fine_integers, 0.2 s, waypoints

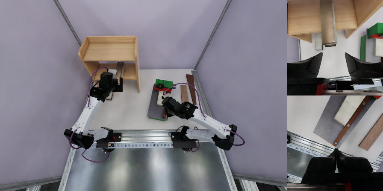R 141 -152 192, 51 22 -83, 37 -93 -2, 0. L 317 218 288, 80 -11 -58, -13 -99 1, 79. Camera -180 11 964, 52 1 -85, -1 -100 -1
14073,-15181,19175,-28371,-5364,-8526,0,31691,21815,28778,27299,-1732,14007,7945

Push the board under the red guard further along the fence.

10342,-16376,19227,-28449,-6339,-7225,0,34070,23439,30819,27187,-842,15220,8037
